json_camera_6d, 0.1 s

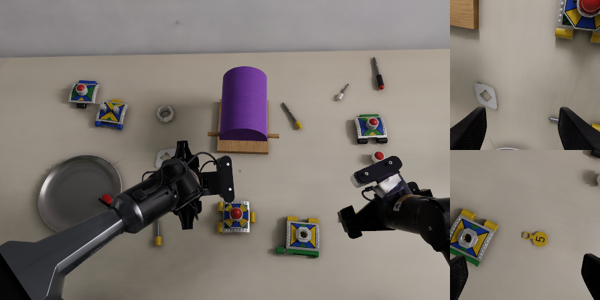R 271 108 714, -11 8 99, 94 -33 13, 99. L -75 72 778, -2 9 100, 7 99 -9, 61. Camera 872, -3 -43 -90
{"right": {"position": [0.271, 0.108, 0.714], "rotation": [-0.335, -0.941, 0.039, 0.936, -0.328, 0.126], "gripper": 0.099}, "left": {"position": [-0.075, 0.072, 0.778], "rotation": [0.998, -0.063, 0.024, 0.065, 0.994, -0.090], "gripper": 0.061}}

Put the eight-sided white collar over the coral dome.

{"right": {"position": [0.271, 0.108, 0.714], "rotation": [-0.337, -0.941, 0.037, 0.936, -0.330, 0.124], "gripper": 0.100}, "left": {"position": [-0.088, 0.045, 0.799], "rotation": [0.984, 0.149, 0.100, -0.147, 0.989, -0.027], "gripper": 0.062}}
